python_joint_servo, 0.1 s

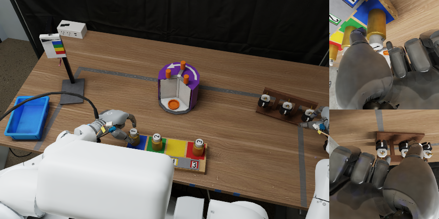R joints -66 -33 30 -108 -38 -14 48, 525 -506 164, 35 36 -87, -71 70 1, 52, tips -26 -125 246, -22 -189 246, -3 -139 141, 17 -141 135, 35 -148 125. L joints 74 60 21 -139 32 35 -14, 413 125 86, 5 -30 -95, 99 16 0, 53, tips -66 134 225, -64 199 226, -30 149 127, -9 151 124, 10 157 116. Camera -168 -104 1093, 58 10 -81, 17 -98 0
right.servo_j([-1.144, -0.569, 0.518, -1.893, -0.663, -0.244, 0.840])
right.gripper.move(0.052)
right.move_thumb(-0.026, -0.125, 0.246)
right.move_index(-0.022, -0.189, 0.246)
right.move_middle(-0.003, -0.139, 0.141)
right.move_ring(0.017, -0.141, 0.135)
right.move_little(0.035, -0.148, 0.125)
left.servo_j([1.296, 1.049, 0.373, -2.433, 0.556, 0.610, -0.248])
left.gripper.move(0.053)
left.move_thumb(-0.066, 0.134, 0.225)
left.move_index(-0.064, 0.199, 0.226)
left.move_middle(-0.030, 0.149, 0.127)
left.move_ring(-0.009, 0.151, 0.124)
left.move_little(0.010, 0.157, 0.116)

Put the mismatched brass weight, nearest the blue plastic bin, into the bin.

right.gripper.move(0.054)
right.move_thumb(-0.026, -0.126, 0.246)
left.servo_j([1.285, 1.036, 0.400, -2.411, 0.569, 0.599, -0.237])
left.gripper.move(0.056)
left.move_index(-0.064, 0.198, 0.226)
